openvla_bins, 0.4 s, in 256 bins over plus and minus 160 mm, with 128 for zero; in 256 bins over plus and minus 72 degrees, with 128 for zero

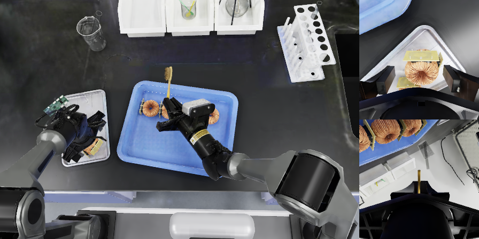R -25 -46 789, -54 -69 48, -79 22 -58, 4. L -272 64 859, -10 24 96, -53 81 -26, 81. Camera 856, -7 -36 -93

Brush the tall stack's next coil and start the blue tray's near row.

128 128 129 128 128 128 0 127 128 128 128 128 128 244
